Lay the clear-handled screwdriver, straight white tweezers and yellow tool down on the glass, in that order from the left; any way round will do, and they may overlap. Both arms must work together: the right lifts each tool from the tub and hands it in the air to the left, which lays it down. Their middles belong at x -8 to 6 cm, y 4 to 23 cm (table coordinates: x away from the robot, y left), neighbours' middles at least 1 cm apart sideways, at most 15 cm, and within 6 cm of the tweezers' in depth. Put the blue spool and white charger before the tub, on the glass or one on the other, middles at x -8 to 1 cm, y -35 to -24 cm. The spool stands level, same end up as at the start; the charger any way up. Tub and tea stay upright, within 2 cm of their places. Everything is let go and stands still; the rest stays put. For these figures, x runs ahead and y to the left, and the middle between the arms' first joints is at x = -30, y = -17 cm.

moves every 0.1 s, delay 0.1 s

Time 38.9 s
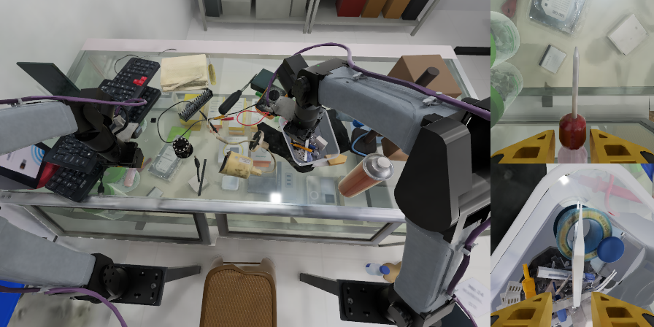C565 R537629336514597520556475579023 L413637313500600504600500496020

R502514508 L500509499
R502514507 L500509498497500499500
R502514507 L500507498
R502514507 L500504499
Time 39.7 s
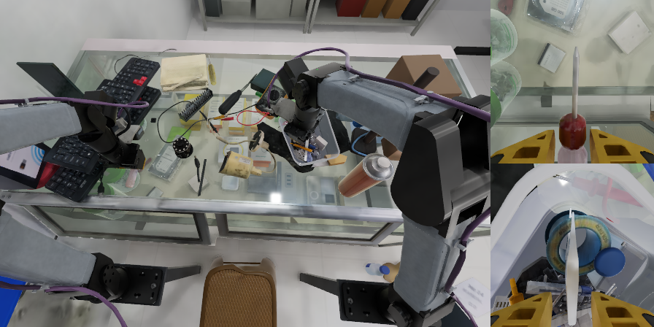C565 R537632338514597520557475578023 L413640313501600502600499496020

hold
hold
hold
hold
R500499499499500500495 L500500501500501500514
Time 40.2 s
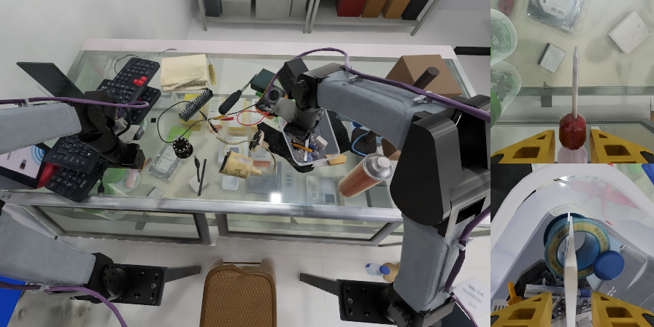C565 R537633338514597521557475578023 L413640313501600502600499496020

R500500499499500500495 L500500501500500500513
R500499499500500500494 L500500501500500500508
R500499499500500500494 L500497501
R500500499499500500494 L500497502
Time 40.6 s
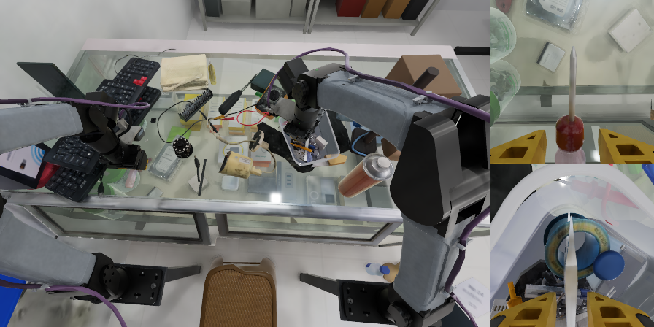C565 R537633338514597521557475578016 L413640313501600501600499496032

R500500499499500500495 L500497502
R500500499500500500495 L500497502
R499499500500500500495 L499497502
R499499501500500500495 L499497502
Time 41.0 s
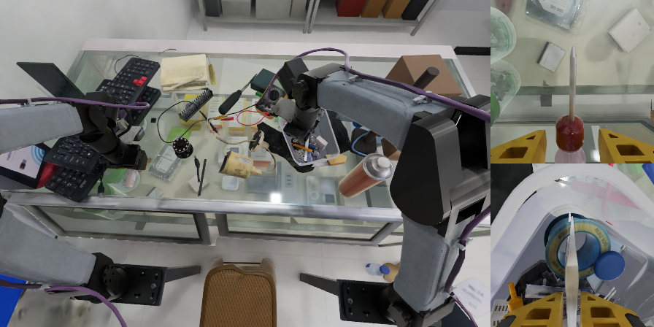C565 R537633338514597521557475578007 L413640313501600501600499496032

R500499500500500500495 L500497502
L500497502
L500497502
L499497502
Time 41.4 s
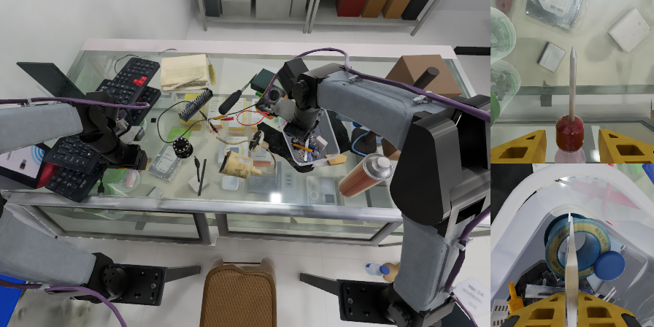C565 R537633338514597521557475578004 L413640313501600501600499496032

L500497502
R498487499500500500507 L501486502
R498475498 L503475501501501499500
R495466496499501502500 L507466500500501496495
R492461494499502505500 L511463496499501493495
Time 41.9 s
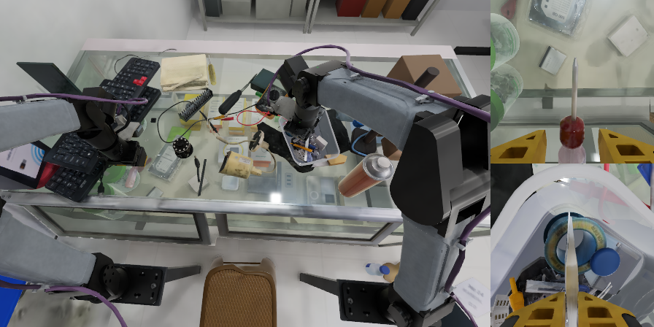C565 R537630339514597520557475578004 L413637315501600504600500496031

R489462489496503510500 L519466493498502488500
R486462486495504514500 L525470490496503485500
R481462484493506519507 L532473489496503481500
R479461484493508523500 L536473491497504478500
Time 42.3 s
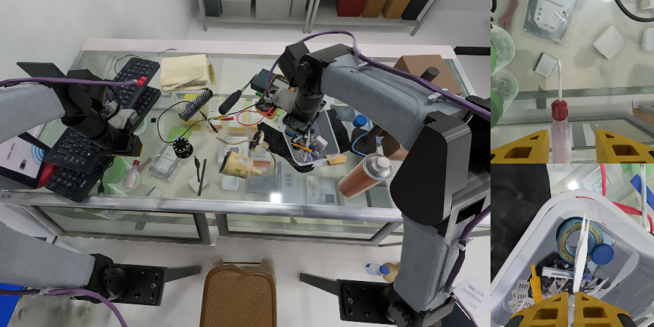C565 R533624337506599516559484579000 L417627318509599506600492495028

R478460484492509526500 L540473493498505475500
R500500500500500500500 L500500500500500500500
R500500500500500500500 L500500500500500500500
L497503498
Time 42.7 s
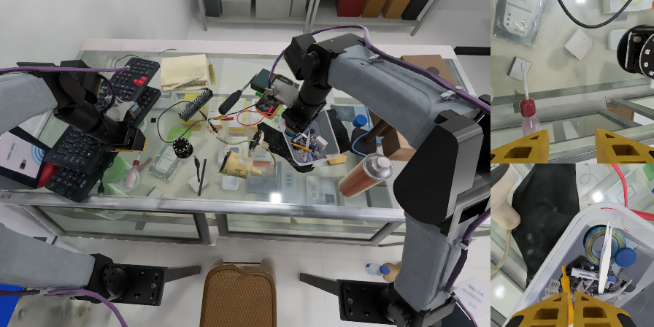C565 R530621335494599510564496577000 L421622318520598506598480493028

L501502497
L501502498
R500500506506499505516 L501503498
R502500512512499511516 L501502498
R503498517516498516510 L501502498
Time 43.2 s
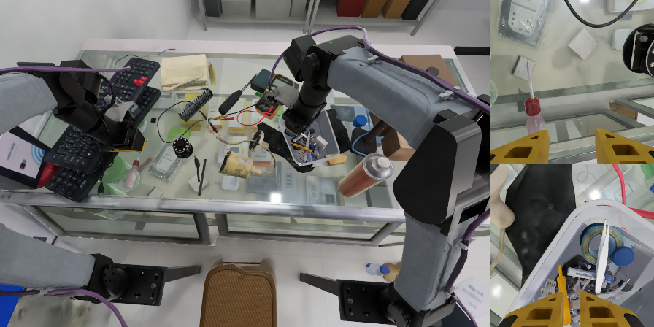C565 R531624335494599509564497577011 L421622318520598506598480493028

R502482526521499519500 L501502498
R497470532524498518500 L501502498
R491470529521498515500 L501502498
R489477523517497512500 L501502498
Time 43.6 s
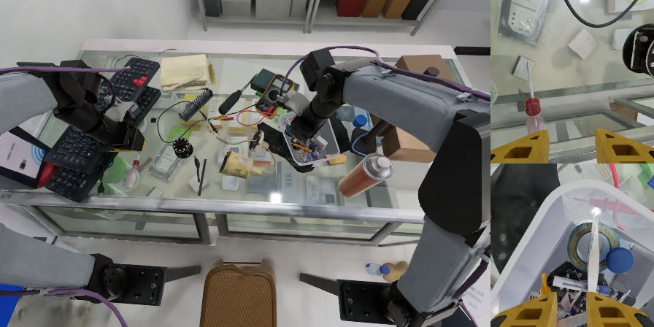C565 R534628337483597518565498576016 L421622318520598506598480493028

R490483518513498509500 L501502498
R493486515511498508500 L501502498
R495485514511499507500
R496484513509499506500
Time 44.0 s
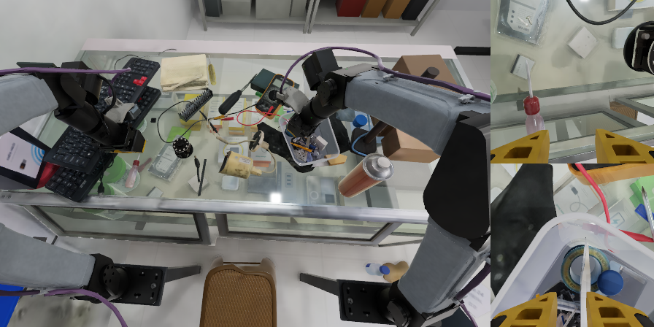C565 R532628340477594524564496577016 L422622318520598506598480493028

R497483510508500505500
R497481510508500505500
R498481509507500504500
R499482507506500504500
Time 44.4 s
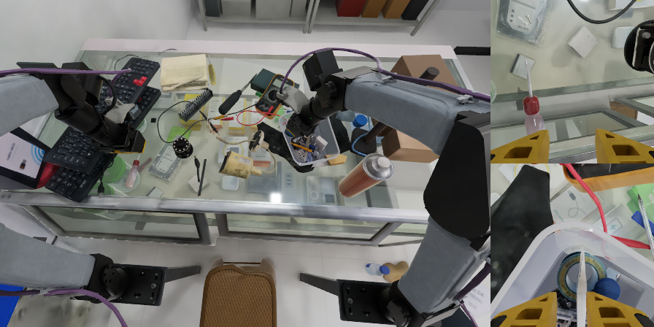C565 R531629342475593527564495577016 L422622318520598505598480493027

R499482506506500504500
R499483506506500504500
R499485505505499503500
R498490504503499502500
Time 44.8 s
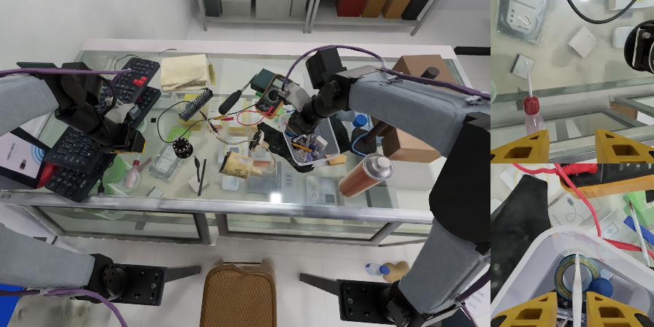C565 R531625343473591531564493576016 L422622318520598506598480493027

R499498501
hold
R500502499
hold
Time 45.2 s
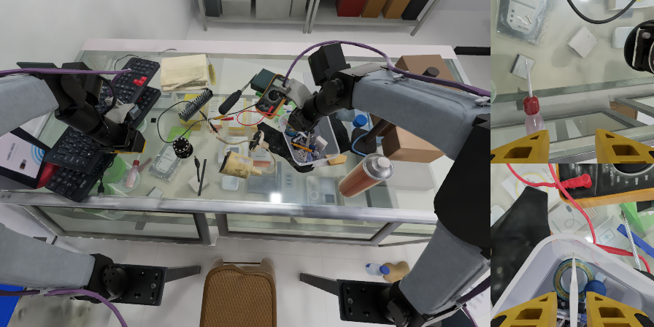C565 R531624343471590532564493577016 L422622318520598506598480493027

R500502500
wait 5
R500508503
R499514505499501499500
R499515506
R497518506
R496520507
R495519507
R494518507
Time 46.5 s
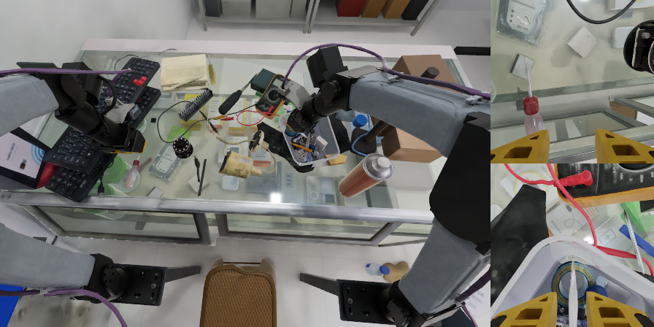C565 R531627344472591531563493577016 L422622318520598506598480493027

R493517507
R492516507
R493516507
R494513506
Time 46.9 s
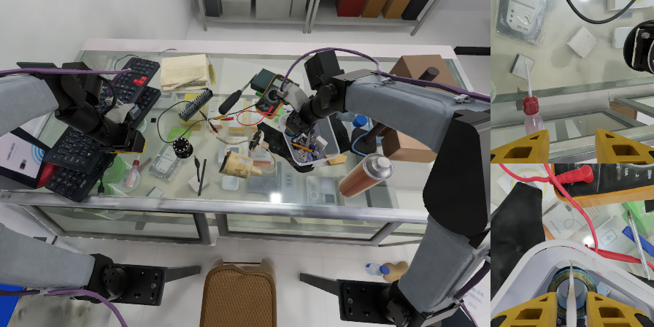C565 R530630345472591531563494577016 L422622318520598506598480493027

R494510506
R495508505
R495508504
R495509504
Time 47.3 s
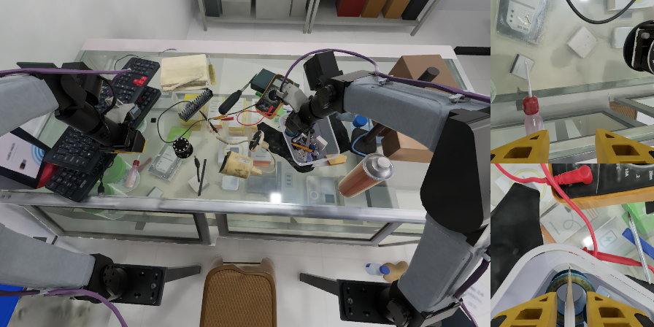C565 R530630346472591531564493577016 L422622318520598506598480493027

R495509503
R496508502
R497505501
R499502502
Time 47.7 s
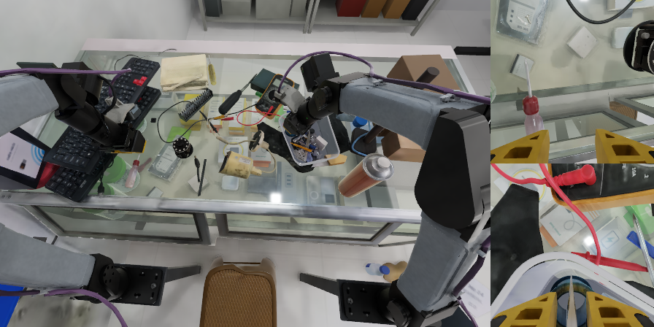C565 R529633346472591531564494577016 L422622318520598506598480493027

R501500502
hold
hold
hold
